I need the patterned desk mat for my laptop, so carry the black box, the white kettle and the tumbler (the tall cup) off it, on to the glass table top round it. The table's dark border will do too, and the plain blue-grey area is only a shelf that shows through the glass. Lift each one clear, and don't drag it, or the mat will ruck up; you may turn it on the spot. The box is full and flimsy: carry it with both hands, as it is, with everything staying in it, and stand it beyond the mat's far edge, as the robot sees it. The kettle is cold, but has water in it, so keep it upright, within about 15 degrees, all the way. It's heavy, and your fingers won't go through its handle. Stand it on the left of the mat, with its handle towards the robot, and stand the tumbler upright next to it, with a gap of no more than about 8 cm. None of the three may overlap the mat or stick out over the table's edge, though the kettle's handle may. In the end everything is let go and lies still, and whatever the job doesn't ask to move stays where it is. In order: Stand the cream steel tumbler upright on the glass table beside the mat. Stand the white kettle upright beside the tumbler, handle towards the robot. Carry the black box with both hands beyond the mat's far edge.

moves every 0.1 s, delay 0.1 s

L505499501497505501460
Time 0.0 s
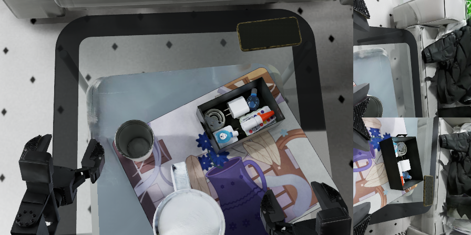C576 R558730274485559579598501518082e578657145 L447726299509556583599499490082e436680165

L511498503494510503460
L515493508494514504460e463505530
L518493508493516504473e460505537
L516494508492516506490
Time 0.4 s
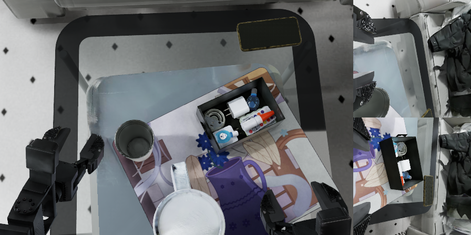C576 R558730274485559579598501518082e578657145 L452727299520565573596501473041e427682174

L517493509493516505500
L517493509493517505500
L516496508492517505500
L516497509492516505500
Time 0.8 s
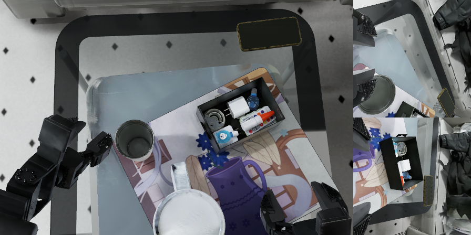C576 R558730274485559579598501518082e578657145 L459726301531575558587502451039e416682192

L516498509492516505500
L516499508492516505500
L515500508492516505500
L516502508492517505500
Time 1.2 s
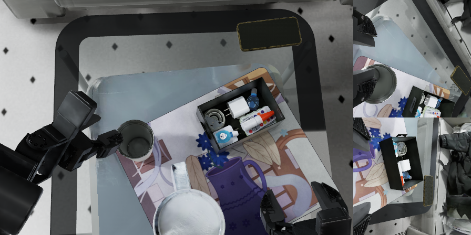C576 R558730274485559579598501518082e578657145 L466726303538584540573499432039e408677212

L514502508492516505500
L508501506496510504500
L506501505497508504500
L508504502495509503500e494481528
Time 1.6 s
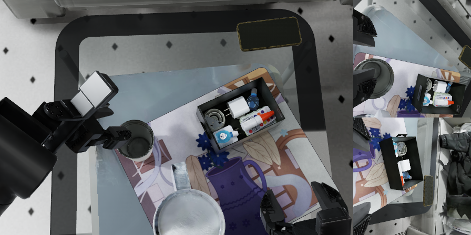C576 R558730274485559579598501518082e578657145 L471728304539589526561497421039e405670228

L507502505496509503500e495480529
L503500506497506503500
L505501503497506502500
L506502503497506502500
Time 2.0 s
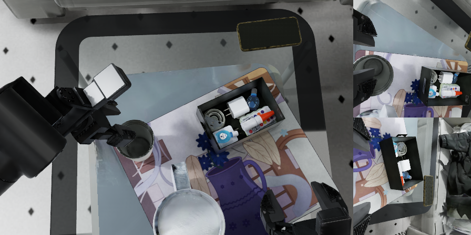C576 R558730274485559579598501518082e578657145 L474729305538591516553493415039e404664237

L507502504497507502500
L506501504498506502500
L503500503499503501500
L502499501e499494506
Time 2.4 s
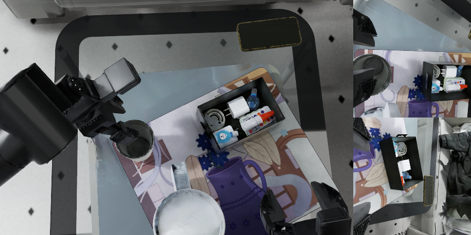C576 R558730274485559579598501518082e578657145 L475730306537592510547491412039e405661242

L501499501e498495504
L499499502
L498500502
hold
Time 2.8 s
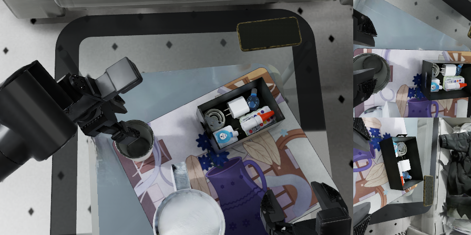C576 R558730274485559579598501518082e578657145 L476730306537592510546491412039e405660243

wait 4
L500510500
L500518501
L499521498
L501513497
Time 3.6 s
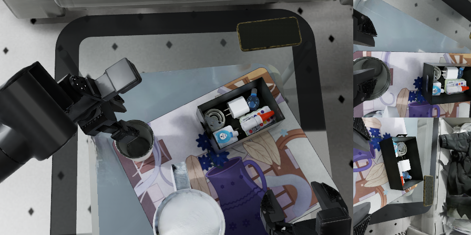C576 R558730274485559579598501518082e578657145 L475734307537592511546492412039e405661242

L502510498
L502510499
L502512497
L502510497
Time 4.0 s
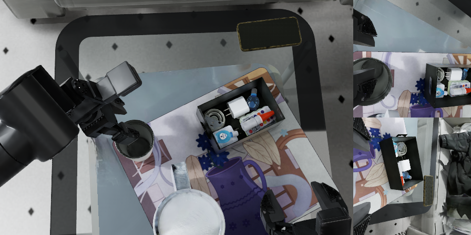C576 R558730274485559579598501518082e578657145 L475738307537592511547492412039e406662241

L502509498
L502509498
L502509498
L502507498e500498502
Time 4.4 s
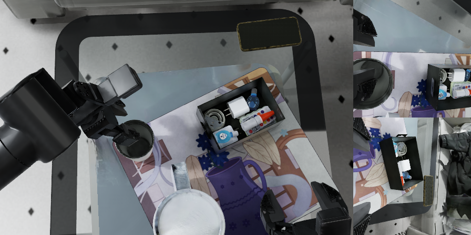C576 R558730274485559579598501518082e578657145 L475741307537592511546492412039e406662241

L502504498e499497502
hold
hold
hold
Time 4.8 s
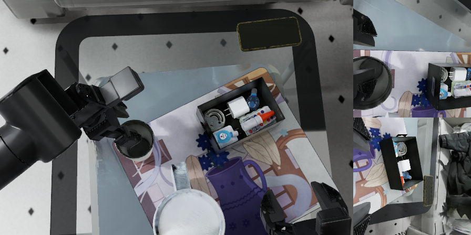C576 R558730274485559579598501518082e578657145 L476742306537592510546491412039e406662241

hold
L500500500500500501461
L500500500500500501461
L500500500500500500471
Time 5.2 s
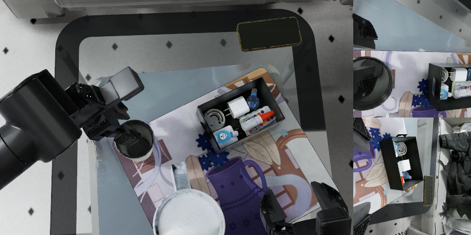C576 R558730274485559579598501518082e578657145 L475742306536593510546492412009e406662242

L502500500500500500490
L501500500500500500494
L501500500500500500494
L501500499500500500494
L501494499
L501488500
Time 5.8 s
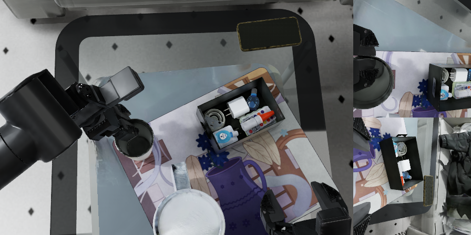C576 R558730274485559579598501518082e578657145 L475742306536593510547492412006e406662242

L502481501
L501478502
L502486501
L502494501
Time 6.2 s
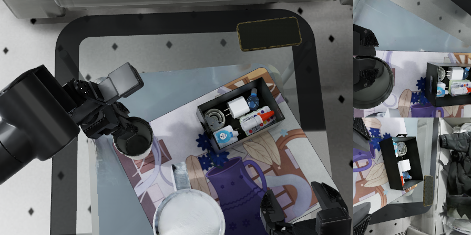C576 R558730274485559579598501518082e578657145 L475736306536593511547492412006e405661243

L501498500
L501498500
L501498500
hold
hold
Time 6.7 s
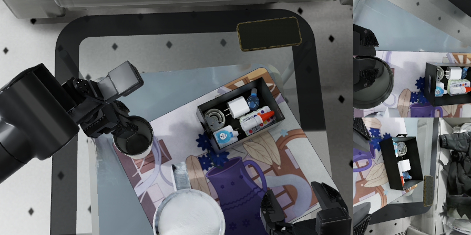C576 R558730274485559579598501518082e578657145 L476735306536593510547492412006e404659243

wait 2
L491498504500506499494
L481496508500512499494
L467496516501515501494
L466496517501517502494
L465497517501517502494
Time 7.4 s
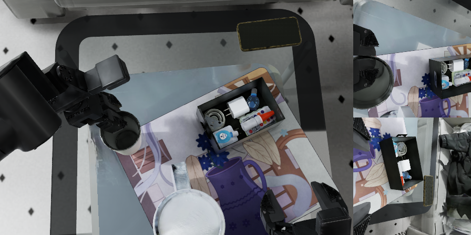C576 R558730274485559579598501518082e578657145 L467733310539592502526491404006e399652245

L464498517501517501494
L462501517501517501494
L463503516500516501494
L476503510500510501494
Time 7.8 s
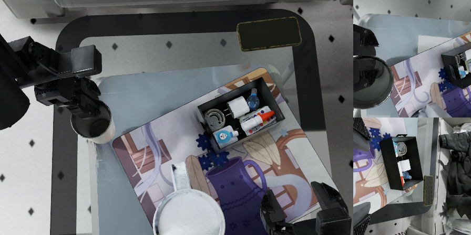C576 R558730274485559579598501518082e578657145 L453732316538592492501491400006e398646247

L483507509500508500494
L487509507500510499494
L483511508500509501494
L491507504500505501494
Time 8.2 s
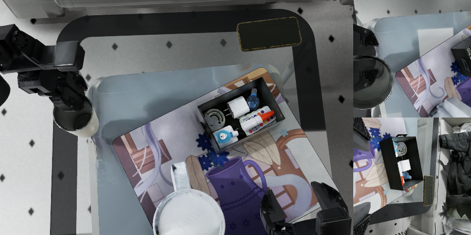C576 R558730274485559579598501518082e578657145 L447735319537592488489491401006e400646250

L498507502
L499510501
L499511500
L499511499
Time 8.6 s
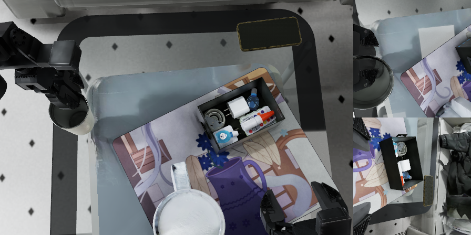C576 R558730274485559579598501518082e578657145 L446738320537592488488492401006e402647251

L500511498
L499511499
L500511499
L500508499
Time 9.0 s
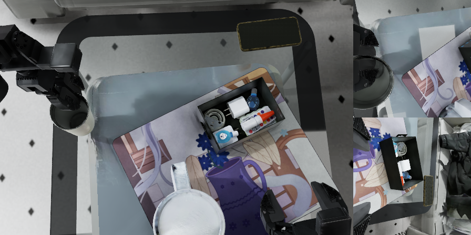C576 R558730274485559579598501518082e578657145 L445741321537592487488491401006e403648252

L501505498
L500503498
L500503498
L500503498
L500503498
L500503498
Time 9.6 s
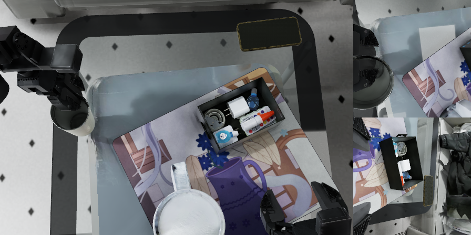C576 R558730274485559579598501518082e578657145 L445741320537592487488491401006e404648252

L501502499
hold
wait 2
L500500500500500500532
L500500500500500500532
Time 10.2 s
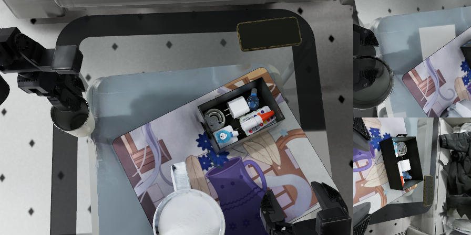C576 R558730274485559579598501518082e578657145 L445742320537592487487491401009e404648252

L500500500500500500527
L500500500500500500512
hold
hold
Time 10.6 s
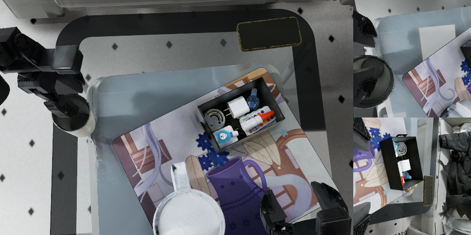C576 R558730274485559579598501518082e578657145 L445742320537592487487491401036e403648251

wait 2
L500483500
L500465500
L503452500501502499500
L508450498501504499500
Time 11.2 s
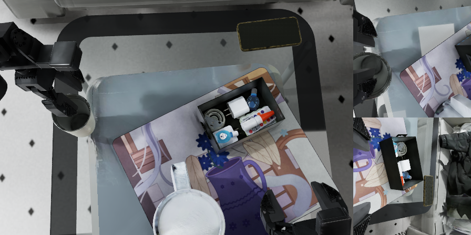C576 R558730274485559579598501518082e578657145 L447731319537592486486491401036e401645251

L519463493500511498500
L526475490500516497500
L518488492500511498500
L519489491500511499500
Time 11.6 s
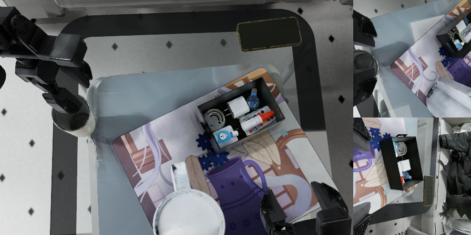C576 R558730274485559579598501518082e578657145 L455720316537591480470492405036e399641251

L524487488499514498500
L523489491499512498500
L522490490500512498500
L525489486500514498500
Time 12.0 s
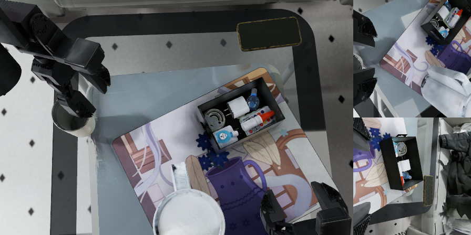C576 R558730274485559579598501518082e578657145 L463716311536589473455491411037e402641254

L522490489500512498500
L522491489499512498500
L524491485499514498500
L522493487500511498500
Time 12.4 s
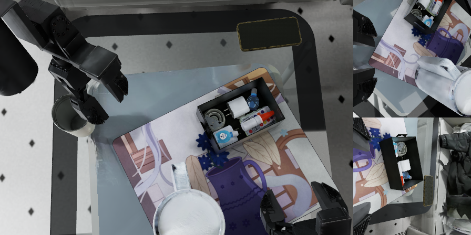C576 R558730274485559579598501518082e578657145 L473713305533588466438492422037e405641257

L521494485500512498500
L524494482499515498500
L521495486499512498500
L520496485499513498500e510493510
